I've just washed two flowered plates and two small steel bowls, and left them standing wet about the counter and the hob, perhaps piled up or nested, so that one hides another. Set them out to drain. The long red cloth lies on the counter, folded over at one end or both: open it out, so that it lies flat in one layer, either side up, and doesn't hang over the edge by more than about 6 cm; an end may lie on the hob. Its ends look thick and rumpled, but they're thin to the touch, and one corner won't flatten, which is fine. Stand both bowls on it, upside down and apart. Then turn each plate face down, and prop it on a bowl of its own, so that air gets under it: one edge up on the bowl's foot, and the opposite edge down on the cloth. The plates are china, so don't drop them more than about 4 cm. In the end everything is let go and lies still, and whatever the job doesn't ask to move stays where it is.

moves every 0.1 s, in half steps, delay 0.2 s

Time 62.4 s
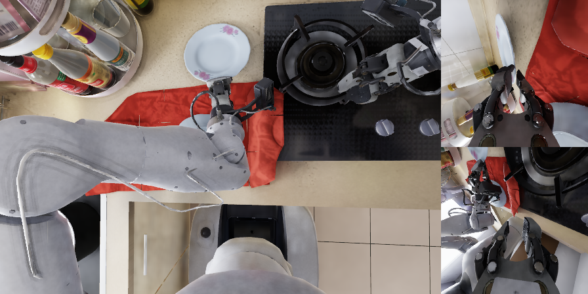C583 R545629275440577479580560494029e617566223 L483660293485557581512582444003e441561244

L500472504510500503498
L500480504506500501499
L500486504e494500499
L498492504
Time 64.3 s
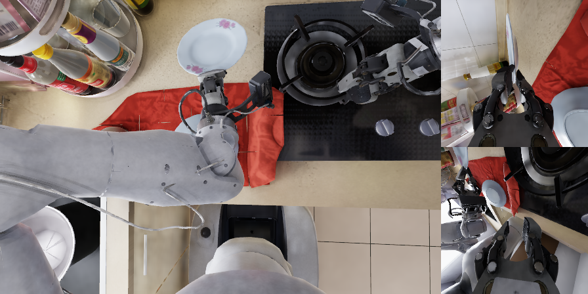C583 R545629275440577479580560494029e617566223 L480642291489555583520583448002e429551239

L415448447477486431499
L413458445473486431499
L410458451472484433499
L406460453471478431499
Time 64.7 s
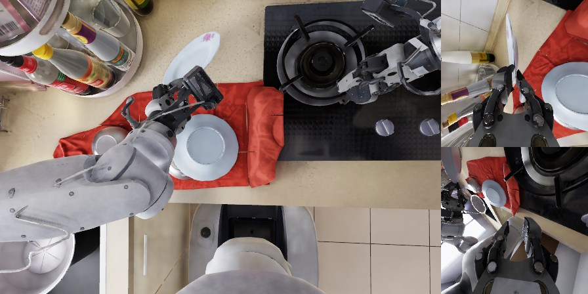C583 R545629275440577479580560494029e617566223 L465630281513569571556554437002e388556213

L404466453467476430499
L400474456462470432499
L397480460460466434499
L403490460458464436499
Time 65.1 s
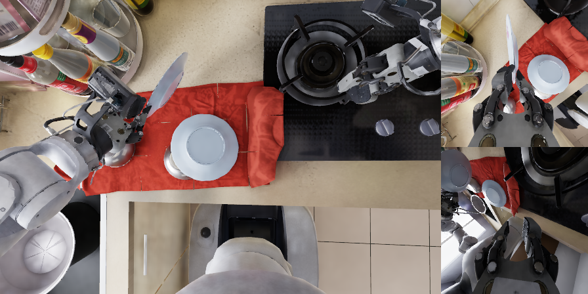C583 R545629275440577479580560494029e617566223 L446624270540573556579504439002e372571174

L405498463456460435499
L411510465454454435499
L415520466452450437499
L429534469450448437499
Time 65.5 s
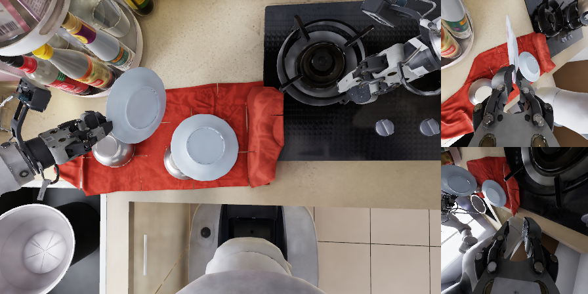C583 R545629275440577479580560494029e617566223 L426622262560565546580449468002e375580155

L436544474452446437499
L456550480463454448499
L473552487470462457499
L491548493484480476499
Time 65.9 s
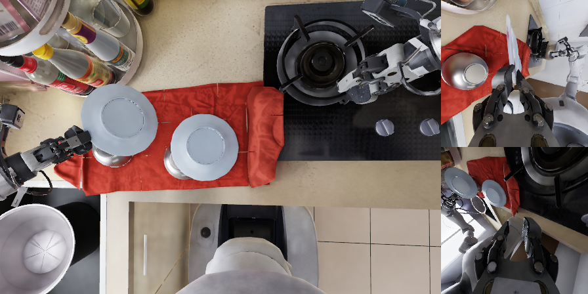C583 R545629275440577479580560494029e617566223 L411629257568552551552416516002e378583147

L498548496495494493499
L502536500
L504532502
L498530500500500500519
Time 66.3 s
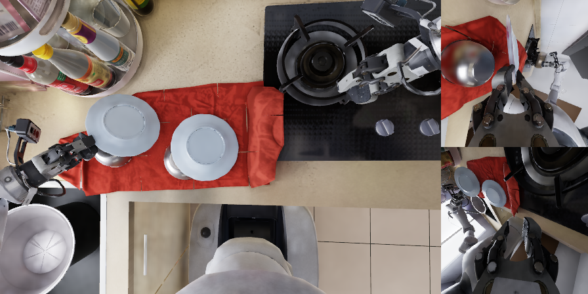C583 R545629275440577479580560494029e617566223 L408639255569548554537412531002e378585146

L496532496500500500519
L491538493500500500514
L491544491
L491542491
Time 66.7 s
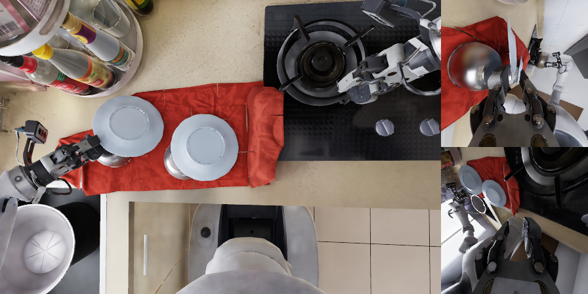C583 R545629275440577479580560494029e617566223 L407646255569548555537412530018e378585148

L493536491
L496520496
L500506500
L487502491
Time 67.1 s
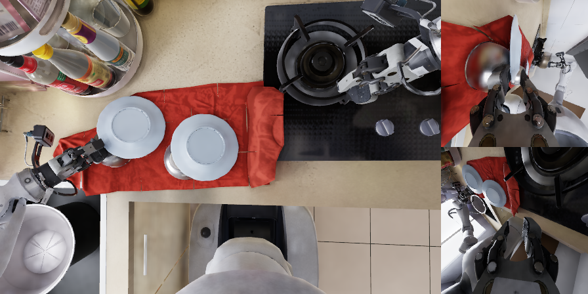C583 R545629275440577479580560494029e617566223 L405653253569548555537412530019e377585150

L474502479
L465502472
L465502470
L472488477
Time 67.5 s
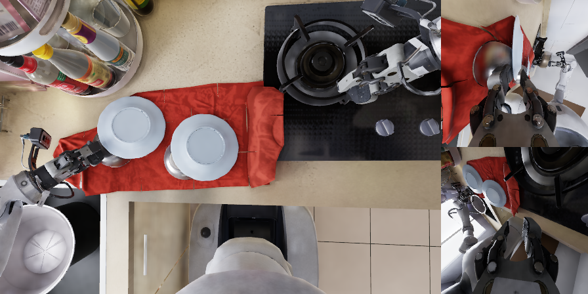C583 R545629275440577479580560494029e617566223 L402653251569548554537412530019e377585149

L480474482
L476448480500500498540
L470432473500500498540
L461420470500498500540
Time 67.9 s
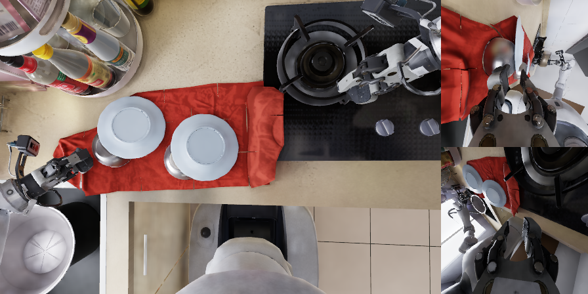C583 R545629275440577479580560494029e617566223 L397649246569548554537412530025e379585145

L457416468500498500528
L466434475502500500517
L476454482502500500507
L489480491
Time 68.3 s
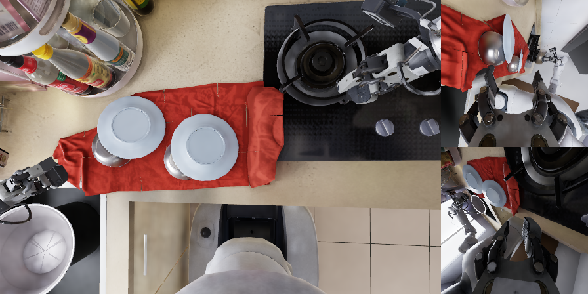C583 R545629275440577479580560494029e617566223 L389634240569548554537412530075e382584138

L496494498
hold
hold
hold
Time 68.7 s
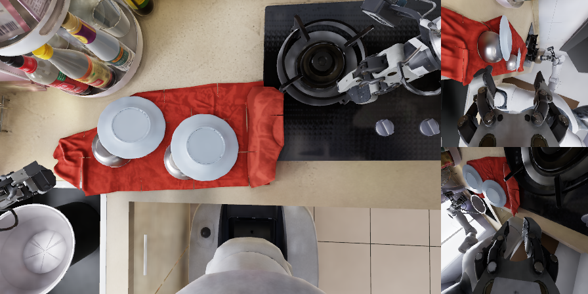C583 R545629275440577479580560494029e617566223 L387630239569547555537412529079e383583137

hold
hold
hold
hold
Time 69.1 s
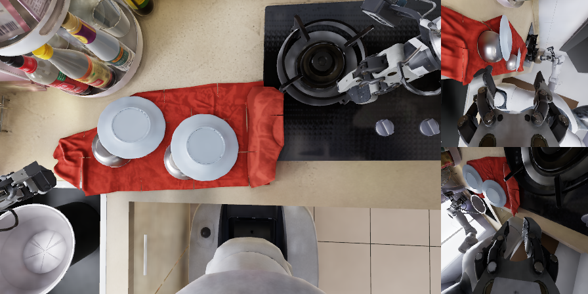C583 R545629275440577479580560494029e617566223 L387630238569547554537412530079e383583137

hold
hold
hold
hold
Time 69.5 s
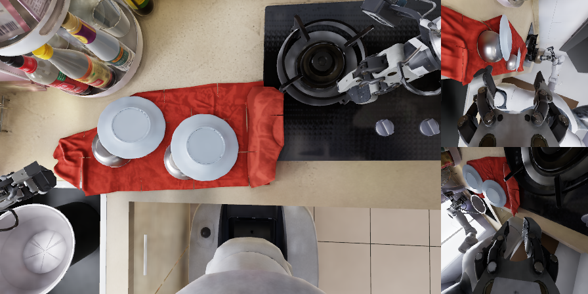C583 R545629275440577479580560494029e617566223 L387630238569547554537412530079e383583137

hold
hold
hold
hold
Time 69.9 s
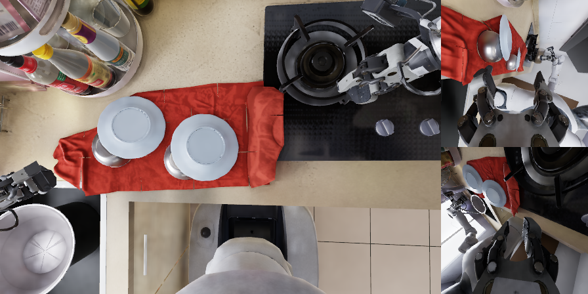C583 R545629275440577479580560494029e617566223 L387630238569547554537412530079e383583137

done
